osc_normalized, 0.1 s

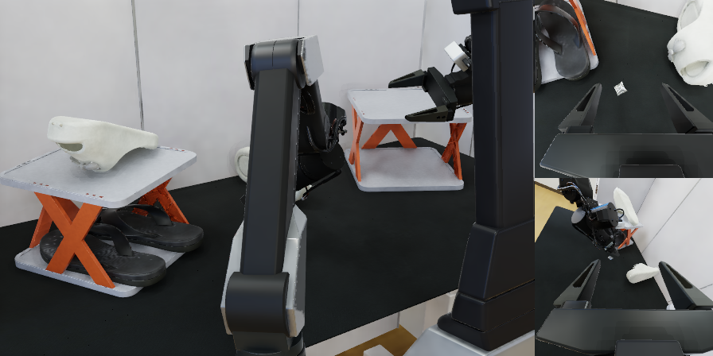R 316 -165 258, 35 93 -13, 87 -28 41, 94. L 404 88 98, 78 19 -59, 25 -97 3, 94. Camera -490 621 553, 79 -48 -38, -52 -85 -1

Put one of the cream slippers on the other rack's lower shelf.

[0.000, 0.000, 0.000, 0.000, 0.000, 0.000, -1.00, 0.003, -0.084, 0.030, -0.025, 0.032, -0.057, -0.99]
